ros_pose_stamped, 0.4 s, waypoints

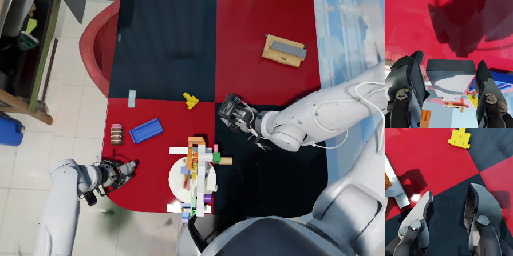R 361 -270 177, 68 25 -69, 36 -93 3, 36. L 455 147 58, -13 -35 -93, 99 -5 -13, 55. Camera 253 -33 994, 17 -14 -97, -64 -77 0
right_pose: {position: {x: 0.3614, y: -0.2701, z: 0.1770}, orientation: {x: -0.902, y: -0.175, z: -0.391, w: 0.060}}
right_gripper: {position: 0.0359}
left_pose: {position: {x: 0.4554, y: 0.1466, z: 0.0583}, orientation: {x: 0.703, y: 0.685, z: -0.172, w: 0.078}}
left_gripper: {position: 0.0547}

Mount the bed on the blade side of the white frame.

right_pose: {position: {x: 0.3824, y: -0.3306, z: 0.1653}, orientation: {x: -0.909, y: -0.062, z: -0.412, w: 0.003}}
right_gripper: {position: 0.0390}
left_pose: {position: {x: 0.4235, y: 0.1380, z: 0.0601}, orientation: {x: 0.754, y: 0.606, z: -0.233, w: 0.100}}
left_gripper: {position: 0.0137}
